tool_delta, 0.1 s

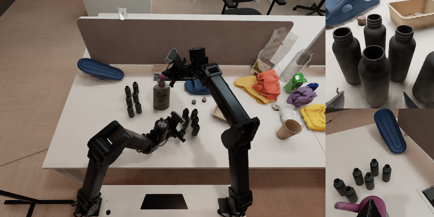R 16 585 598, -82 44 36, 40 0 92, 0. L 113 810 459, 70 34 62, 67 -1 -75, 54. Camera 863, 1 82 57, 100 -2 0

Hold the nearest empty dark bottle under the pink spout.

R500500500 L504482464503501500500
